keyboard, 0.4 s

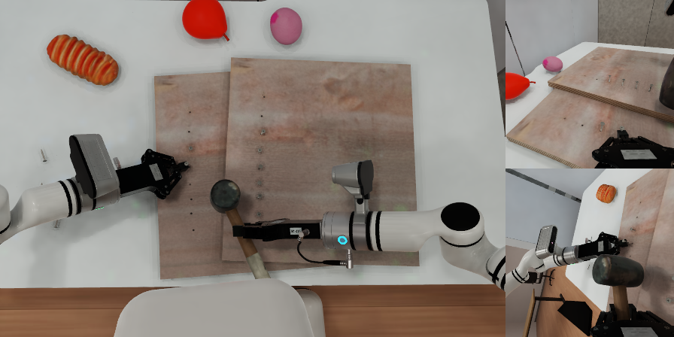R 10 777 72, -89 45 3, 45 86 23, 24. L -101 848 193, 77 52 36, 42 0 -91, 1. Camera 881, 3 98 22, 100 -3 0

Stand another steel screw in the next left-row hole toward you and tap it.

R> x24 L> d2 r1 s1 x1
